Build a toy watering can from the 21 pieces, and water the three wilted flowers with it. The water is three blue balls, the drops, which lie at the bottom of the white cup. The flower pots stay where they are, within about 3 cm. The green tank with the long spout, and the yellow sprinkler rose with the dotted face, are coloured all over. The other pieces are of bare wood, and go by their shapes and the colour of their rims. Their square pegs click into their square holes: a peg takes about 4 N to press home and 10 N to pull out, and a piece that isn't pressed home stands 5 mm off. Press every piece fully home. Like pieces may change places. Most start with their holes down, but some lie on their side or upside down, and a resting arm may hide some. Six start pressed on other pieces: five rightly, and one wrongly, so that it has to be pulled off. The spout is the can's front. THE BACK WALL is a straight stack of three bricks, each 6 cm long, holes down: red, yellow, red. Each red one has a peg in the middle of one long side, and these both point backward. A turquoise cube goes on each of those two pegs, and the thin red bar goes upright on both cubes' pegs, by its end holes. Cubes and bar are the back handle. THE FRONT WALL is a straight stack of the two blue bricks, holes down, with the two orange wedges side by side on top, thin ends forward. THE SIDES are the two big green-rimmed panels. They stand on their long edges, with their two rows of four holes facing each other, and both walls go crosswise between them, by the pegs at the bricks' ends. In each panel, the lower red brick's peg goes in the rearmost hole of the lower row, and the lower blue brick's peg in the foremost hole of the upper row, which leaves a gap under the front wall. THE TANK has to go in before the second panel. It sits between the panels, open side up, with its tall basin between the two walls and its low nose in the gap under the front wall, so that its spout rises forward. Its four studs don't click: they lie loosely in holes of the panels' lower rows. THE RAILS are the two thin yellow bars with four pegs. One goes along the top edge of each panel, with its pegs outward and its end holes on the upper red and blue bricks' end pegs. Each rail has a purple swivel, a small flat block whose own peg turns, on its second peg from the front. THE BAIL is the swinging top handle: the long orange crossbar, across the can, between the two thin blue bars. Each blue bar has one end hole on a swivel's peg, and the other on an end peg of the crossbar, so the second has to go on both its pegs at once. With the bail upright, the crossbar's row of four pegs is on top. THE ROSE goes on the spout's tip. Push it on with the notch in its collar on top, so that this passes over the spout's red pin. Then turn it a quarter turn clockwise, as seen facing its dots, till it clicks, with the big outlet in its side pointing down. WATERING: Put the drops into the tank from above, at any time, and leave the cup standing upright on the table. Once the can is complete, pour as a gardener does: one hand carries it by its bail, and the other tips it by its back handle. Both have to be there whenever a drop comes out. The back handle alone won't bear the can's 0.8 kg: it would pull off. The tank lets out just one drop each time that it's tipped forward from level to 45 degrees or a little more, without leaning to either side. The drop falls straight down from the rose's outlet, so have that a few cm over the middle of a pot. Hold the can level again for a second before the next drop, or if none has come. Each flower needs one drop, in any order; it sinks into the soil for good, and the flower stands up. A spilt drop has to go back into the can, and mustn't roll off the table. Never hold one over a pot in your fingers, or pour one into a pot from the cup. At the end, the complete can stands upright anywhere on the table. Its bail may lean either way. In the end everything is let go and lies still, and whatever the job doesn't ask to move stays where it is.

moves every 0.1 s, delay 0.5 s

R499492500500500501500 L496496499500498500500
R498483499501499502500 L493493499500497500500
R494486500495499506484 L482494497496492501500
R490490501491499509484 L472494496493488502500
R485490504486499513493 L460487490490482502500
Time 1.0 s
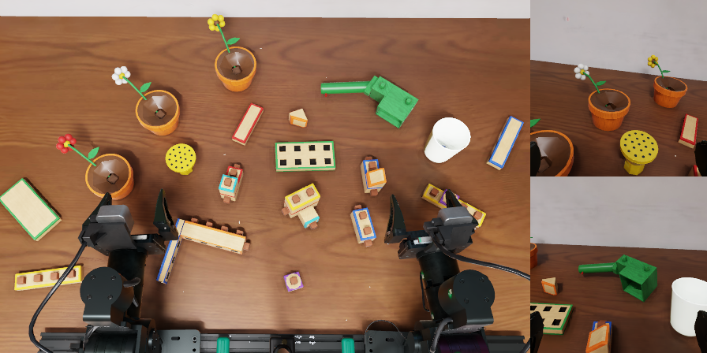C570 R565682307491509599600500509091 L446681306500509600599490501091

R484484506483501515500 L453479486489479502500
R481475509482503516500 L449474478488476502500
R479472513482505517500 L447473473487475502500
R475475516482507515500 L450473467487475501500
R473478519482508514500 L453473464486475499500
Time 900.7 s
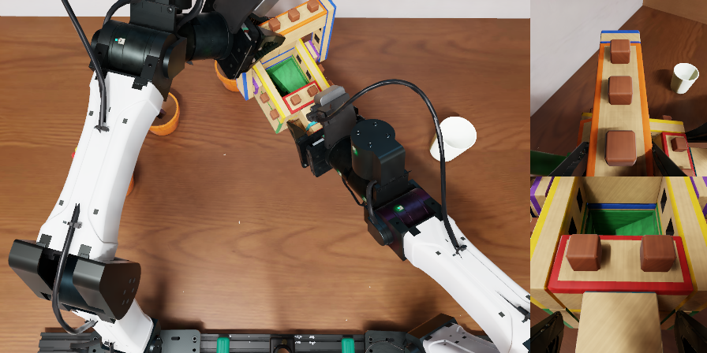C570 R516669338452538579585499552066 L504635350577548542548500413031

R499498499 L496505506501498502490
R499498499 L496505505501498502490
L495505506501498502490
L495505506500498502490
L495505506500498502490
L496505506501498502490
L496505505501498502490
L496505505501498502490
L495505506500498502490
L495505506501498502490
L495505506501498502490
L496505505501498502490
L496505505501498502490
L496505505501498502490
R501499499 L495505506501498502490
R502500498499500500500 L495505506500498502490
R504498495 L496505505500498502490
R505498493 L496505505
R508497489 L497505505
R510498486 L497505505
R514496482 L497505505
R517495481 L496505505501498502490
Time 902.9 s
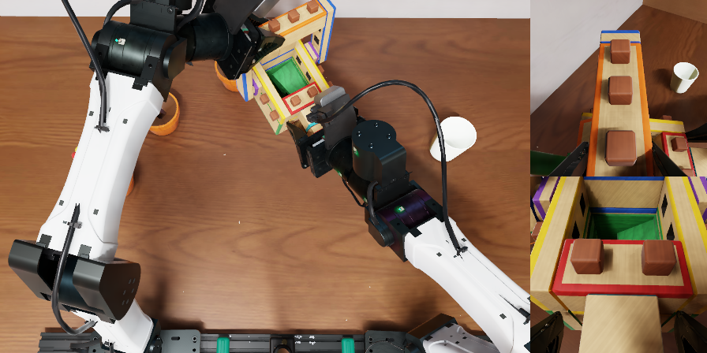C570 R516669337451538579585499553066 L504636350577549542549499413031

R524495480498504499500 L496505505501498502490
R529496479497505499500 L497504505
R541500480496510498500 L497503505
R550502481495514498500 L497502505
R557508479493517497500 L497502505
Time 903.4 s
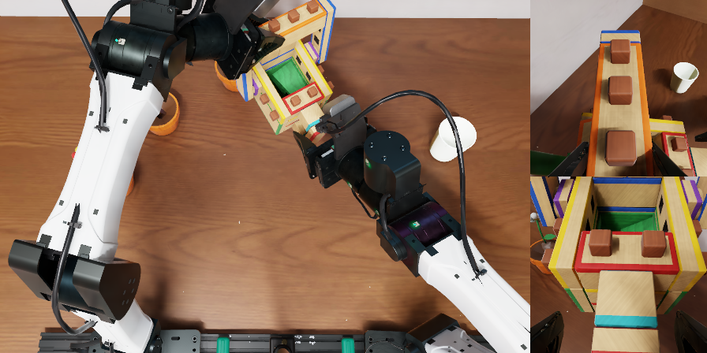C570 R519666331451538578585500553066 L504636350576549542549499413031

R561511477492520497500 L497502505
R562515473491522497500 L497502505
R561517470491523497500 L497502505
R555520468491522497500 L498502504
R550520468491521497500 L499501503
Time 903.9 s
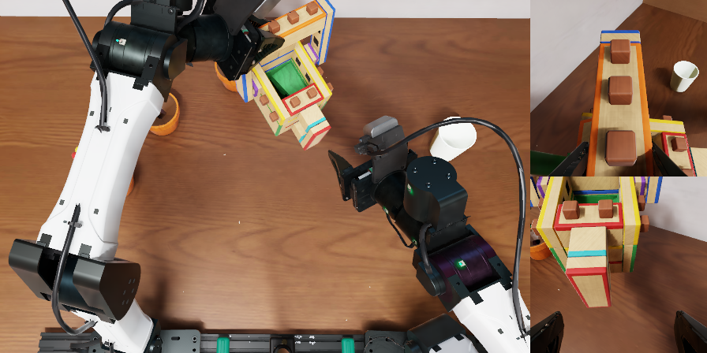C570 R537664319461543581590501543066 L504637350576549542549499413031

R539518473493518497500 L499502502
R531516478494515498500 L499502502
R521512485495511498500 L500501502
R515509491496508498500 L500502501
R509507496496505499500 L500501501
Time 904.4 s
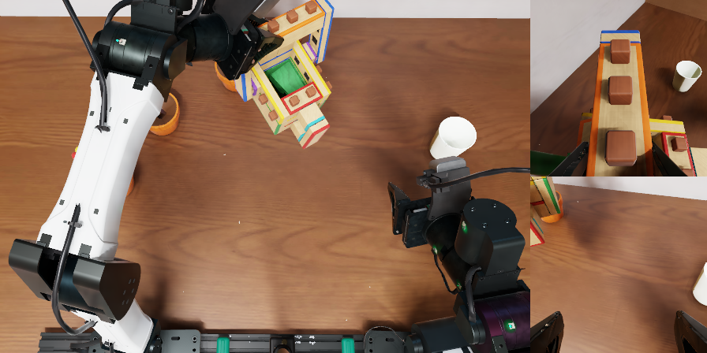C570 R561670304486553583599502516066 L503637351575550543550500413031

R508507498497505499500 L500502502
R506506498497504499500 L500502501
R506506499497503499500 L500502501
R505505499497503499500 L500502501
R505505499497502499500 L499502501
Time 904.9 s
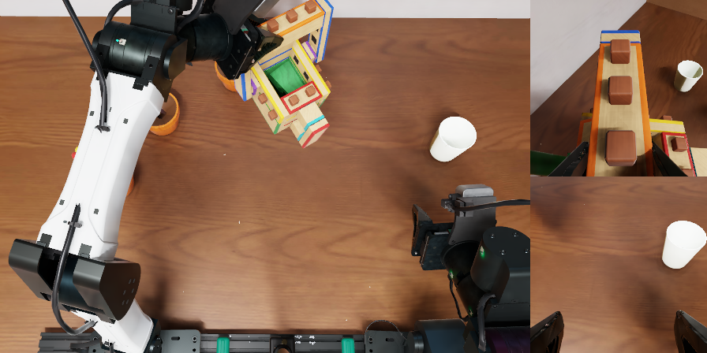C570 R568673298496556582600501505066 L503637351575550543550500413031

R504505499497502498500 L499502501
R504505499497502498500
R503505499497502498500
R504505499497502499500
R503505499497502499500
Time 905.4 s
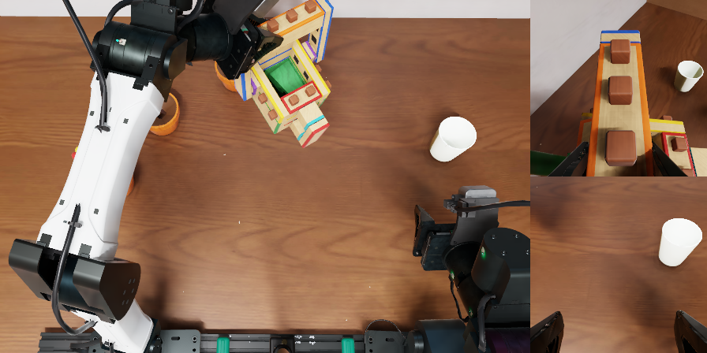C570 R568673297497557582600501503066 L503637351575550543550500413031

R503505499497501499500
R503505499497501499500
R503505499497501499500
R503505499497502498500
R503505499497501498500
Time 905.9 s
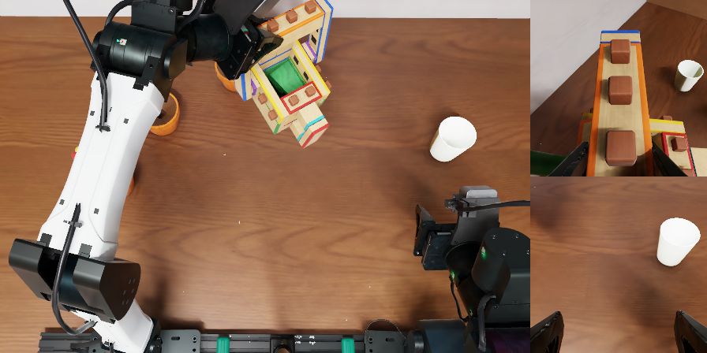C570 R569673297498557582600501502066 L503637351575550543550500413031

R503505499497502499500
R503505499497501499500
R503505499497501499500
R502505499497501499500
R503505499497501498500
R503505499497501498500
R503505499497501499500
R502505499497501499500
R503505499497501499500
R503505499497501498500 L500501499499501501490
R503505499497501498500 L499502497
R503505499497501498500 L497505492499505502490
R503505499497501499500 L496507487499508503490
R502505499497501499500 L494510478499512504490
R502504499 L494509472499516503490
R502504499497501499500 L494507464500520502490
R502504500 L494504459501522500490
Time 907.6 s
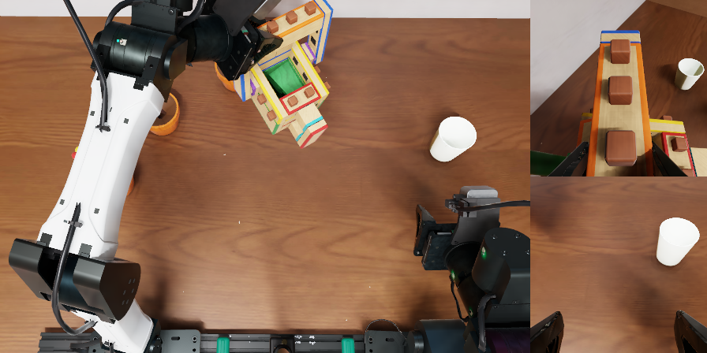C570 R569673297498557582600501502066 L503638350575551543549501413031

R502503500 L496498457502523497490
R501503500 L497495455503524495490
R502503500 L499493456502524492490
R502503500 L500493457502523490490
R502503500 L502495462502520489490
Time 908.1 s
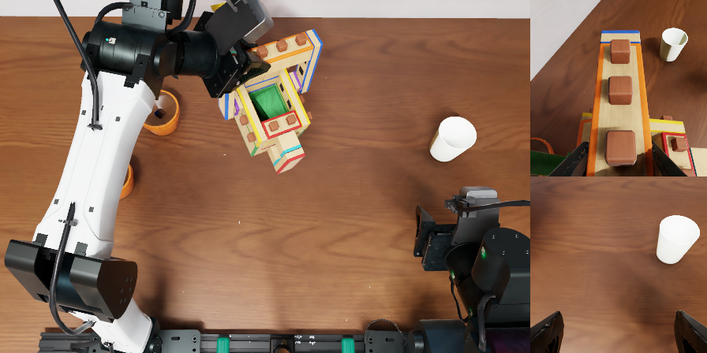C570 R569673297498557582600501502066 L497644341575559529536500407031

R502503500 L503497466501518488490
R502503500 L504503473500514488490
R501503500 L505508479498511488490
R502503500 L506514485497508489490
R502503500 L507517489497506490490
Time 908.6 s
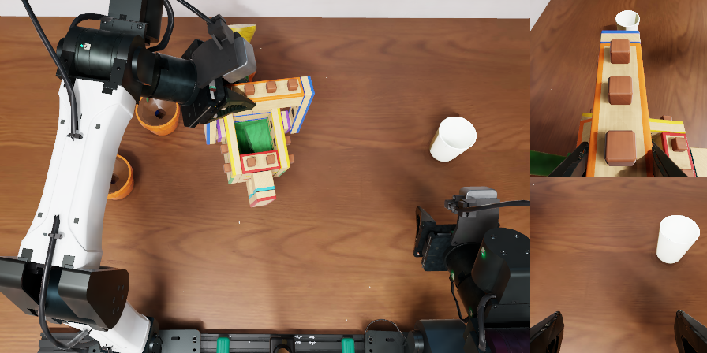C570 R569673297498557582600501502066 L493645328580559513515501401031

R502503500 L507519491496505491490
R502503500 L507520490494504491490
R502503500 L507520490494503491490
R501503500 L507520490494503491490
R502503500 L507519490493503491490
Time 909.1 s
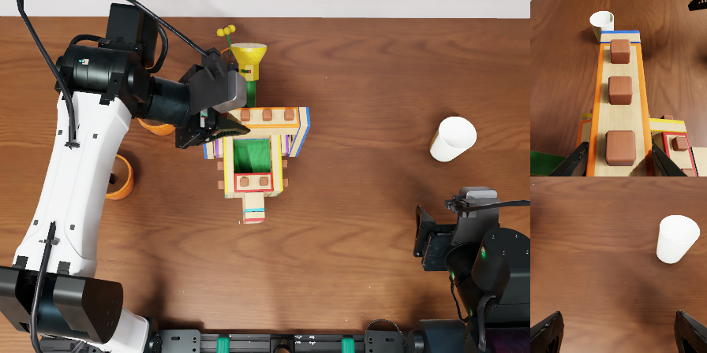C570 R569673297498557582600501502066 L492652322583556506503506400031

R502503500 L507519489493503491490
R502503500 L508517490493503491490
R502503500 L508515489493503491490
R502503500 L508511489494502491490
R501503500 L508509489493502491490
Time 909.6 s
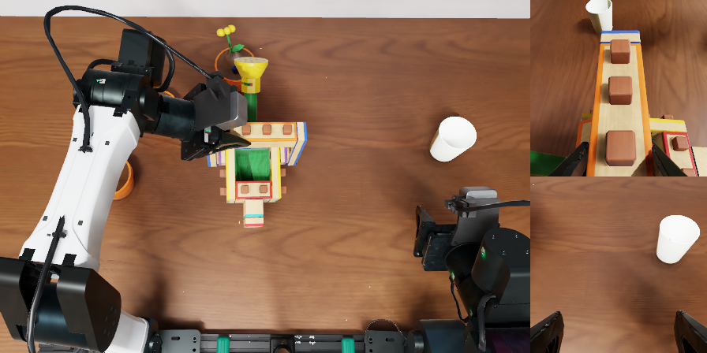C570 R569673297498557582600501502066 L492663322583556505502507400031

R502503500 L508506489493502491490
R502503500 L508504489492503491490
R502503500 L508503489492503491490
R502503500 L508503489492502491490
R502503500 L508506490492502491490
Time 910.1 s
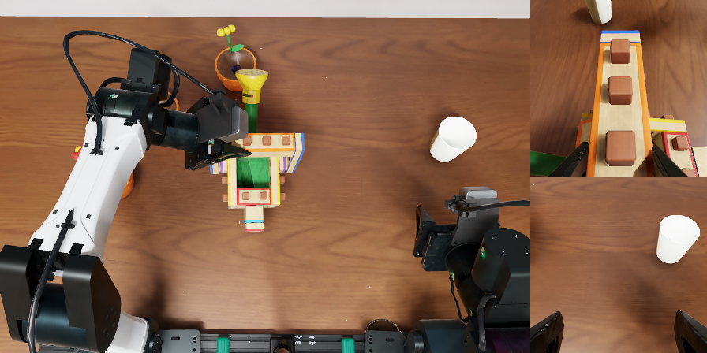C570 R569673297498557582600501502066 L492673322583556506501508400031

R501503500 L508506490492502491490
R502503500 L508506489491503491490
R502503500 L508507489491503491490
R502503500 L508508490491502491490
R502503500 L508509490491502492490
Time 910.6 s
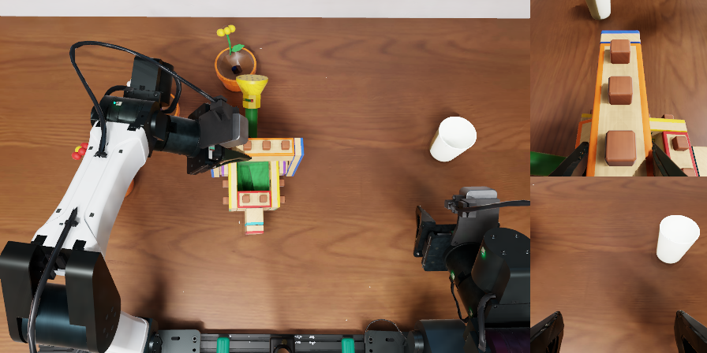C570 R569673297498557582600501502066 L492677322583555506501508400031

R502503500 L508510489490502492490
R501503500 L508510489490502492490
R502503500 L508511489490502492490
R502503500 L508511489489503492490
R502503500 L507510489488503492490
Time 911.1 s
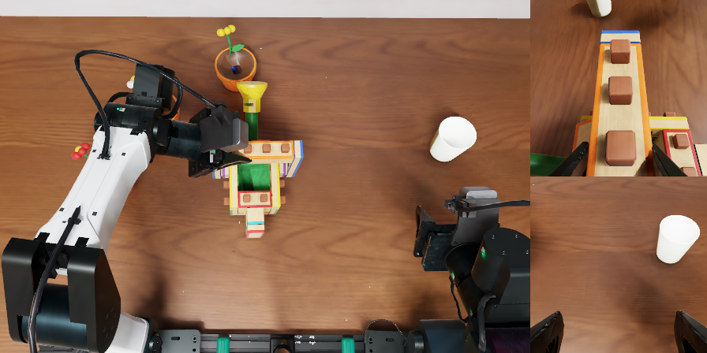C570 R569673297498557582600501502066 L492680322583555507501510400031

R502503500 L507510489488502492490
R502503500 L508510489488502492490
R501503500 L508510489488502492490
R502503500 L507510489488502493490
R502503500 L507510489488502493490
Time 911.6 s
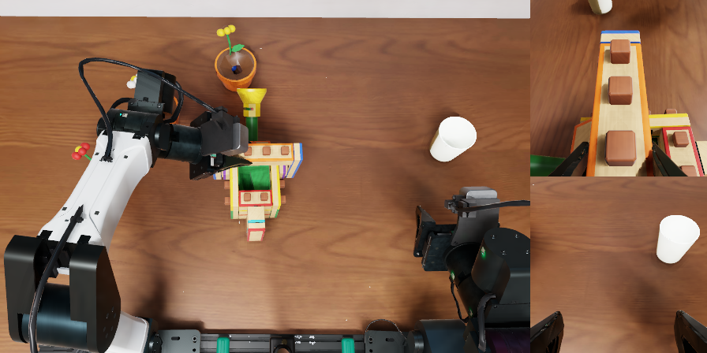C570 R569673297498557582600501502066 L492682322583555507501511401031

R502503500 L507510489488502493490
R502503500 L507510489488502493490
R502503500 L507509489488502494490
R501503500 L506509489487502494490
R502503500 L506509489487502494490
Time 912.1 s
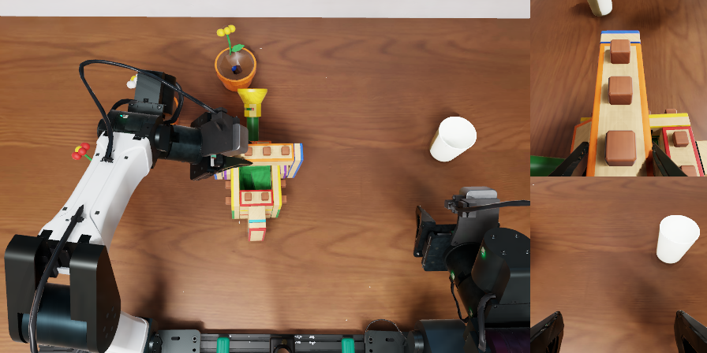C570 R569673297498557582600501502066 L492682322584554507501512401031

R502503500 L506509489488502494490
R502503500 L507509489488502494490
R502503500 L507509489487502494490
R502503500 L506509489487502494490
R502503500 L506509489487502494490
R502503500 L506509489488502494490
R502503500 L506509489488502494490
R502503500 L506509489487502494490
R502503500 L506509489487502494490
R501502501 L506509489488502494490
R501502501 L506509489488502494490
R502502501 L506509489487502494490
R502501500 L506509489487502494490
R502501500 L506509489488502494490
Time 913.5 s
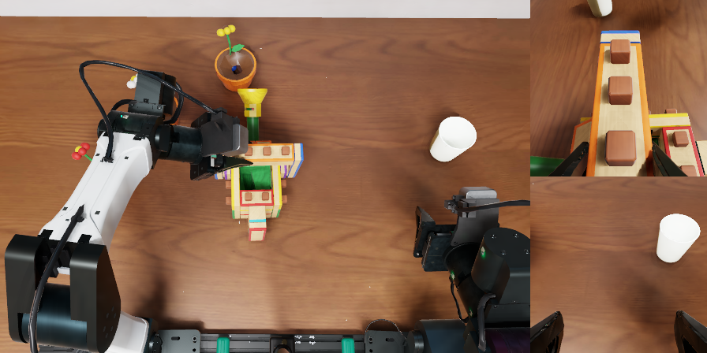C570 R569674297498558582600501502066 L492683322584553508501512401031

R502501500 L507509489488502494490
R502501501 L506509489487502494490
L506509489487502494490
L506509489488502494490
L506512489488502494490
L507515489487502494490
L506518489487502494490
L506520489487502494490
L506520488487502494490
L506519488486502495490
L505519488486502495490
L505519488486502496490
L505519488486502496490
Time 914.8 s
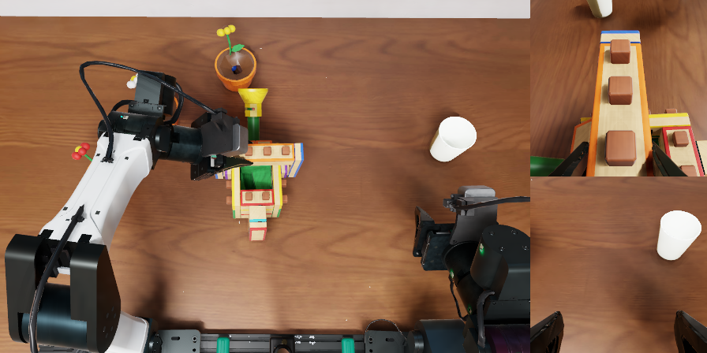C570 R569675297498559581600501501066 L492683322585553508501513401031

L505519488486502496490
R500498500 L505519488486502496490
L505519488486502496490
L504518489487501496490
R499498500 L503517490489501498490
R499498500 L504516490490501500490
L504516490490501500490
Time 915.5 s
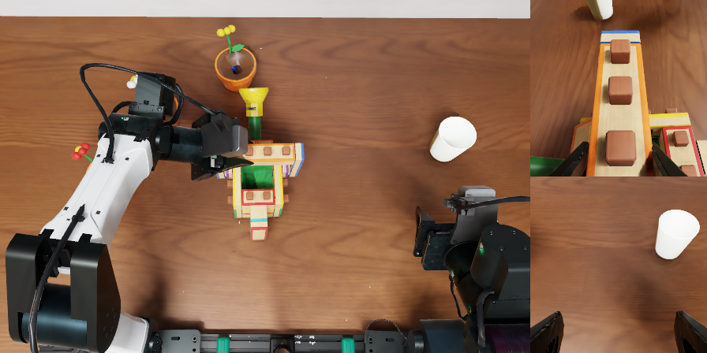C570 R569675297499560580600501501066 L492683322585552508501513401031

L504516491491501500490
L504516491491501500490
L503511490490501500490
L502507490490501500490
L502507491491501500540
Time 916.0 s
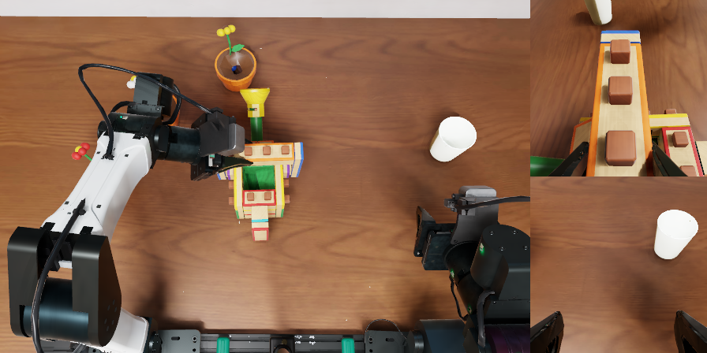C570 R570675297500559580600500500066 L492683322587549506501511401031

L502507493491500500540
L501508497493499502540
L498512500495498505522
L497514501495498506515
L497514501495498507506
L496515501496498507500
L496515502496498507500
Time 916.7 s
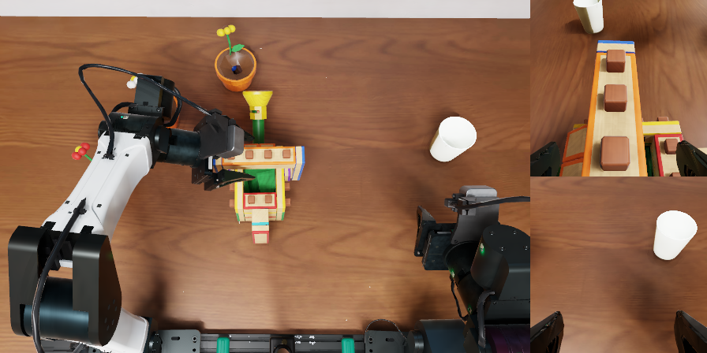C570 R570674297500559581600500500066 L493682320590545502499507400071

L496515502496498507500
L496515502496498507500
L496515502496498507500
L496516502496498507500
L496514503498498507500
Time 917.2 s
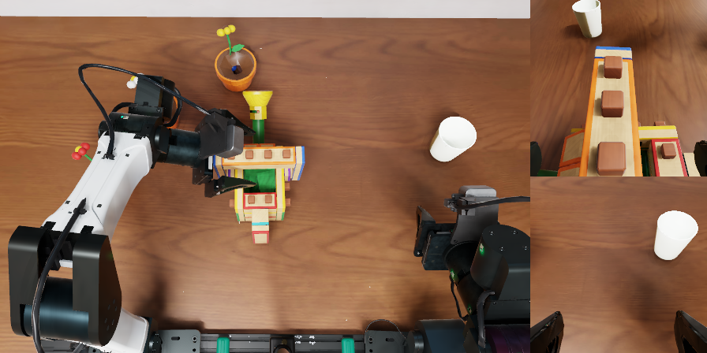C570 R570674297500559581600500501066 L494681319590543501499506400089

L496512503498498507500
L496512503498498507500
L496512503498498507500
L496512503498498507500
L496512503498498507500
L496512503498498507500
L496512503498498507500
L497511503499498507500
L497507503500499505500
L498504502500499503500
L498502502
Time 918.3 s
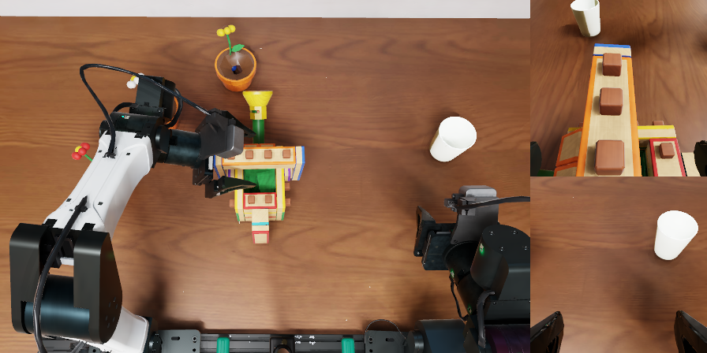C570 R570674297500559581600500500066 L494682319590543501499504400090

L499502503
L499501503
L499501502
L499501502
L499501502
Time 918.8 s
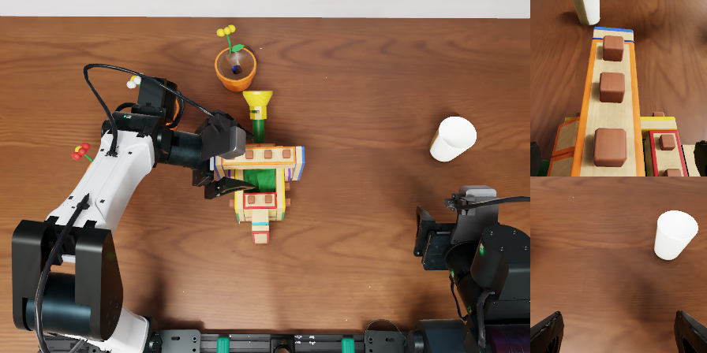C570 R570674297500559581600500500066 L493684319588547501500502400090

L499501502
L499501502
L499501502
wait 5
L498495501
L497492502502500500500
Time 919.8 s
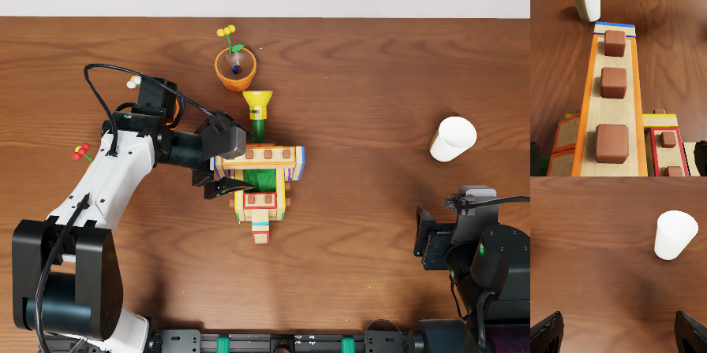C570 R570674297500559581600500500066 L493685319587548501500501400090

L495486501503500499500
L493481500504501499500
L489474500505501499500
L486468503507501498500
L483465502507500500500
L481465500508499501500
L479472492505495505500
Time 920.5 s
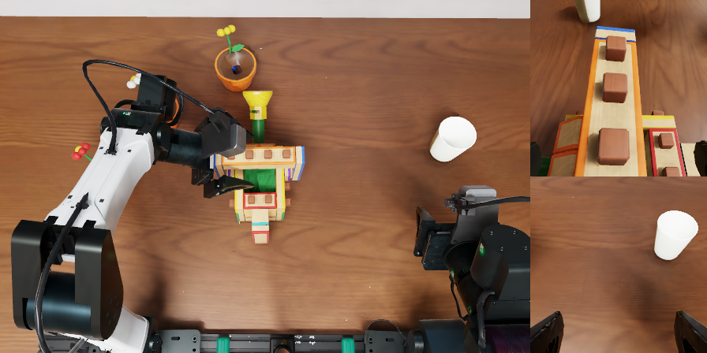C570 R570674297500559581600500500066 L492683319587549499500498400090

L477479483502492509500
L474484478500485514500
L471490476498478517500
L466501472495469519500
L461508473494462519500
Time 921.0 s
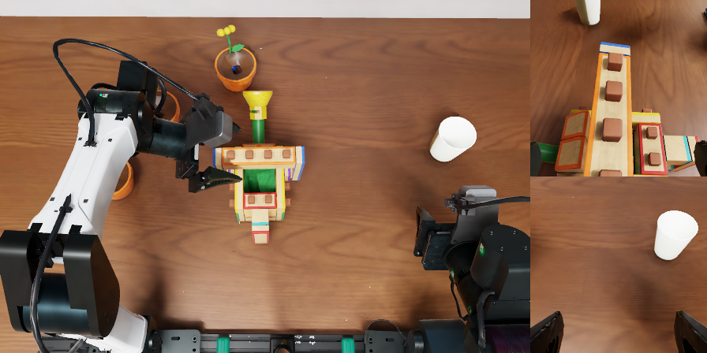C570 R570674297500559581600500500066 L487674318586550500502496400090

L457513476493455516500
L454514479494451513500
L452516482496449508500
L451517484499447505500
L450517485501447500500
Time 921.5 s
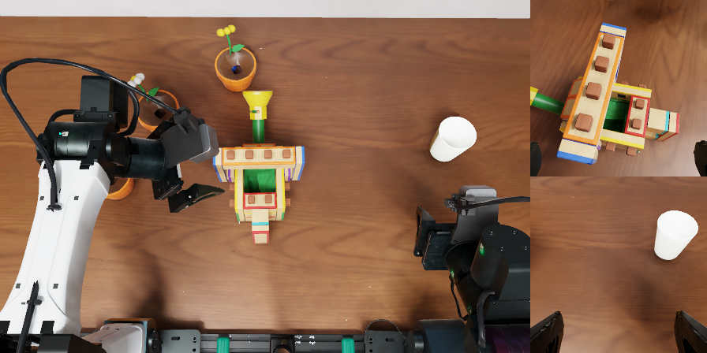C570 R570674297500559581600500500066 L478667309574564519524501403090

L449516486504447496500
L451515488506450493500
L453514489508452491500
L460513492507460491500
L465512493507466492500
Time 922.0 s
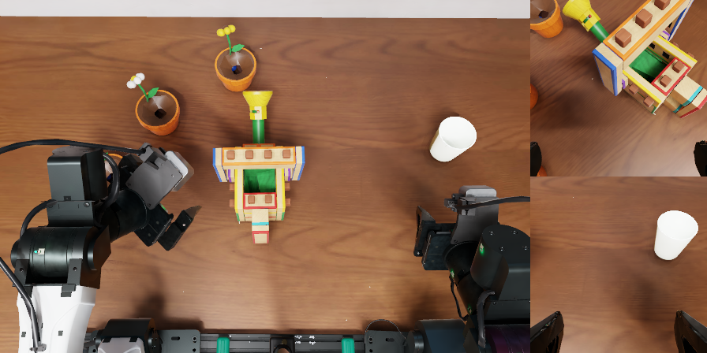C570 R570674297500559581600500500066 L463668300540570559577509436090

L473510496505475494500
L479509497503482496500
L486509499501488498500
L490508500501492500500
L492508500501495501500
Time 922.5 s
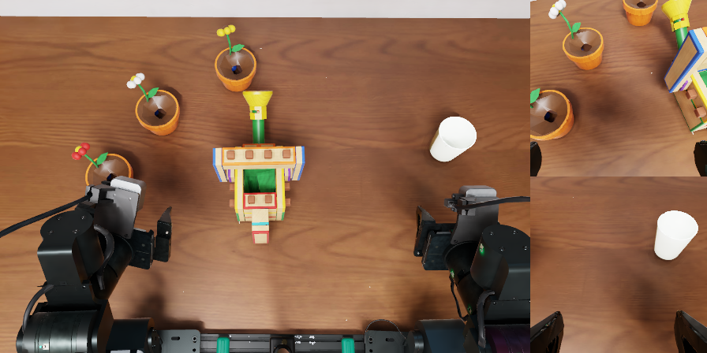C570 R570674297500559581600500500066 L451670296513559579598505480090

L493508500500496501500
L495508499500497501500
L495507499
L495507500
L495507500
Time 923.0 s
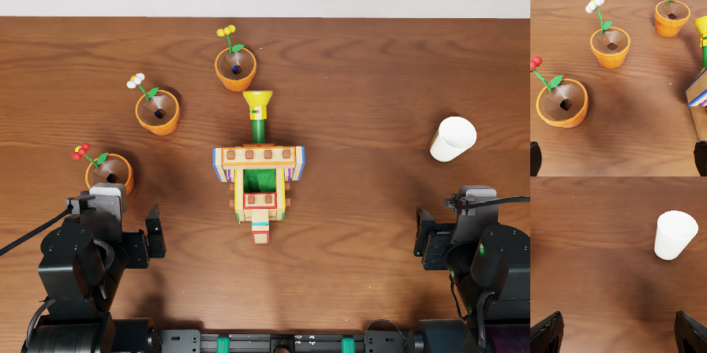C570 R570674297500559581600500500066 L447670296503556583600500497090

L495508499
L495507499
L495507499
L495507500
L495507500
L495508499
L495507499
L495507499
L495507500
L495507500
L495507499
L495507499
L495507500
L495507500
L495508499
L495507499
L495507500
L495507500
L495507499
L495507499
L495507499
L495507500
L495507500
L496506500
L496505500
L496505500
L496505500
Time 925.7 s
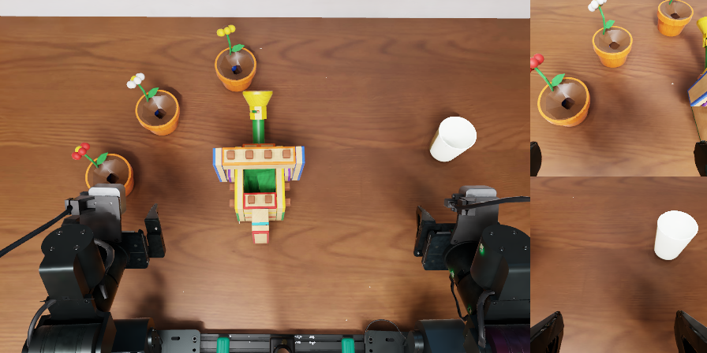C570 R570674297500559581600500500066 L446671296502557582600500497090

done
